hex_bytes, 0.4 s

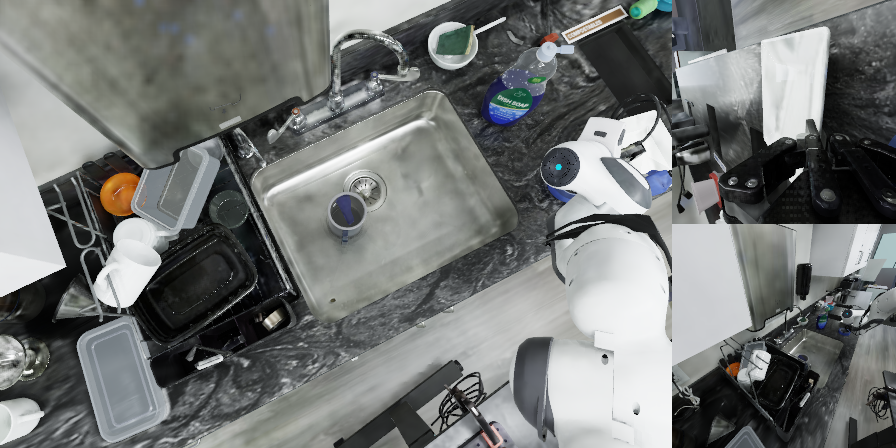R 640 927 361, 75 61 27, -56 80 -22, 7. Camera 975, 0 97 23, 100 0 0

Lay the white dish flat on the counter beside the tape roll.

7FC804801800800800FEF
